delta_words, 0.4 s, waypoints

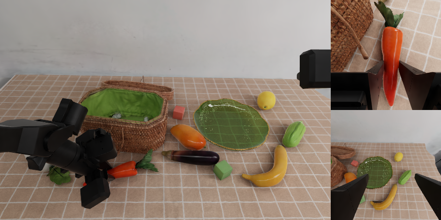R 322 207 358, -3 63 78, 100 -1 4, 86. L -134 484 307, 45 85 25, 36 8 -93, 24. Camera 511, 2 65 76, 100 -3 0

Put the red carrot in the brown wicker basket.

R right 0 open 1 L right 11 up 91 near 3 tipaway 1 cw 9 tipleft 2 close 5
